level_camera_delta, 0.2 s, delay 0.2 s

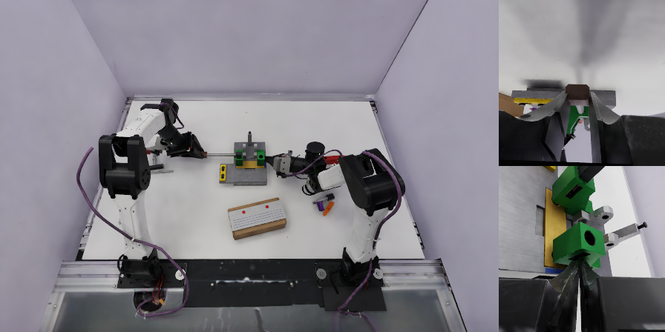R 72 789 498, -94 18 28, 9 -68 73, 0. L -184 802 529, 34 94 -1, -1 1 100, 24. Camera 853, 1 86 51, 100 -1 0

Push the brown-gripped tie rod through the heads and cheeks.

R500500500500500500500 L514500501500500501476
